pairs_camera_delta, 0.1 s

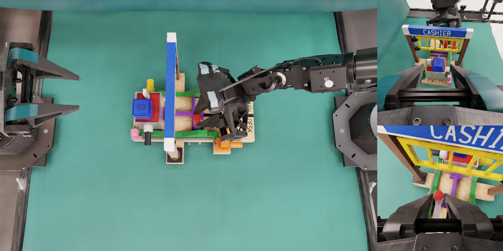R 25 -17 577, -64 33 69, -22 -94 25, 18. L -205 -59 449, 93 0 36, 8 97 -22, 49. Camera 673, 0 -22 -98

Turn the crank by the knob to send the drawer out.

R: position x=+1 y=-2 z=+1 rotation rx=+0.0 ry=+0.0 rz=+0.1 grip=+23 | L: position x=+0 y=+0 z=+0 rotation rx=+0.1 ry=+0.0 rz=-0.1 grip=+1
